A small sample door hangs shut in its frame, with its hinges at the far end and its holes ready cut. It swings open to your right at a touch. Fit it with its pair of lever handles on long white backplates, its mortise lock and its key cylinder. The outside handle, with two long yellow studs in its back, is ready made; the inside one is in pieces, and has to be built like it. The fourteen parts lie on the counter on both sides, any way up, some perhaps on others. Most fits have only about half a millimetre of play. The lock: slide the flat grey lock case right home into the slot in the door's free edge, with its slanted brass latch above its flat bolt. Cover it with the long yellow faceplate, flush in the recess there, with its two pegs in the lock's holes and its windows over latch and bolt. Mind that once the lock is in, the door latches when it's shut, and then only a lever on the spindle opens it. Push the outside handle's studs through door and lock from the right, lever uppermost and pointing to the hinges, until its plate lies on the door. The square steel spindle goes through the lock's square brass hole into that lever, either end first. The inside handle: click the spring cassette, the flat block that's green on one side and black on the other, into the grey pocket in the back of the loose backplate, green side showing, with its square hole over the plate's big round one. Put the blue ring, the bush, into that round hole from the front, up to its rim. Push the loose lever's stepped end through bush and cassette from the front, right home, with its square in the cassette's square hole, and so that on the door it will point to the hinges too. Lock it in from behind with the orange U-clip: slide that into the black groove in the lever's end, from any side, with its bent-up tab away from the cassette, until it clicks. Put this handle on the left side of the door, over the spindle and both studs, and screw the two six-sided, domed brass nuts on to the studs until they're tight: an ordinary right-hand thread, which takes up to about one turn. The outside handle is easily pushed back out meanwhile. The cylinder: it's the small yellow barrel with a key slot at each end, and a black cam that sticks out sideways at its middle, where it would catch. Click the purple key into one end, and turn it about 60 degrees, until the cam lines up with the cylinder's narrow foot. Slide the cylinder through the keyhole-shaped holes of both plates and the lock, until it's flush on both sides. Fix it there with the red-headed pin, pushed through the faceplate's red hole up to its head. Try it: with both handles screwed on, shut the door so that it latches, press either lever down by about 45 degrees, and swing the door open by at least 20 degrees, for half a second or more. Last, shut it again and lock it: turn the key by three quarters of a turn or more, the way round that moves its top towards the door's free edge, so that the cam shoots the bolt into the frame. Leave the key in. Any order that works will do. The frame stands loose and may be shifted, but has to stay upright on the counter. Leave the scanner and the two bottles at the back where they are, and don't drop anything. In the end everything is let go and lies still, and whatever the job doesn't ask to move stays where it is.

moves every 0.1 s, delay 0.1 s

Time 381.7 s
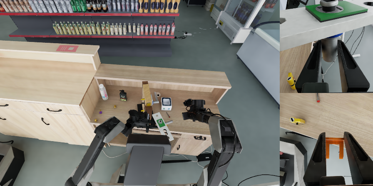C549 R574695372489582557598498521024 L530687345599499488488501401020

R447457498505500500490
R447458498504500500490
R452465497505499501490
R456472496505499502490
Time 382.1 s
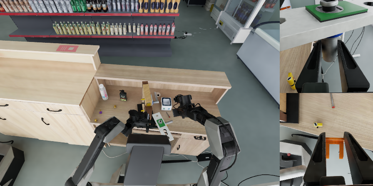C549 R554681370493581559598495518024 L530687345599499488488501401020

R461478494504500502490
R460483494506501503490
R460490491507501504490
R461493490506500504490
